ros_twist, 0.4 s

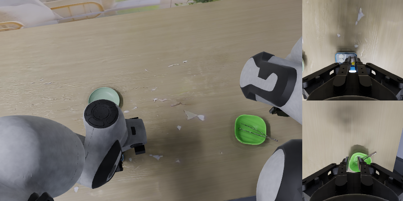R 338 -434 133, 0 0 -100, -100 -1 0, 24. L 311 21 34, -1 0 -100, -100 0 1, 11. Camera 48 -25 983, 40 -8 -91, -21 -98 0

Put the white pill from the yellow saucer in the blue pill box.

right_twist: {linear: {x: 0.000, y: 0.000, z: 0.000}, angular: {x: 0.00, y: 0.00, z: 0.00}}
right_gripper: {position: 0.024}
left_twist: {linear: {x: 0.001, y: -0.001, z: 0.002}, angular: {x: 0.00, y: 0.00, z: 0.00}}
left_gripper: {position: 0.019}
